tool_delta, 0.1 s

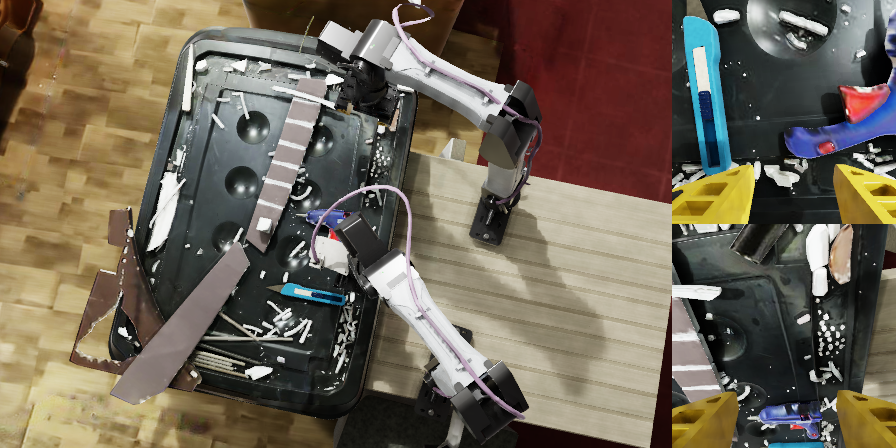R 54 1131 345, -5 98 -18, 95 -1 -32, 55. L 18 1193 56, -33 94 6, 28 4 96, 46. Camera 1259, 0 99 12, 100 0 0

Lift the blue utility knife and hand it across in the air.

R500500500500500500501 L496475498500514493499
